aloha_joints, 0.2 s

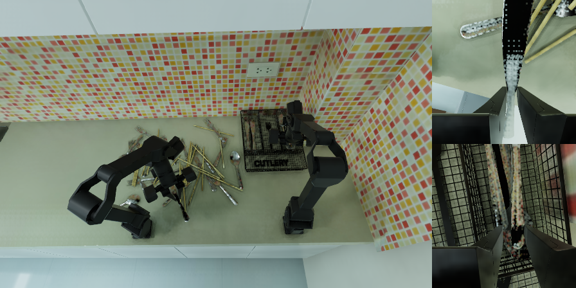R joints -4 97 58 -35 8 5, 344 -329 40, 26 -16 -95, -19 -98 11, 23. L joints -31 80 48 -74 22 -56, 95 147 79, -41 -20 -89, 47 -88 -2, 9. Camera -192 -15 896, 54 1 -84, -2 -100 -3
[-0.535, 1.389, 0.831, -1.288, 0.386, -0.977, 0.11, -0.072, 1.700, 1.012, -0.602, 0.134, 0.083, 0.26]

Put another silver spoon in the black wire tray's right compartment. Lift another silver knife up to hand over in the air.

[-0.535, 1.389, 0.831, -1.288, 0.386, -0.977, 0.01, -0.067, 1.670, 1.024, -0.644, 0.136, 0.089, 0.26]
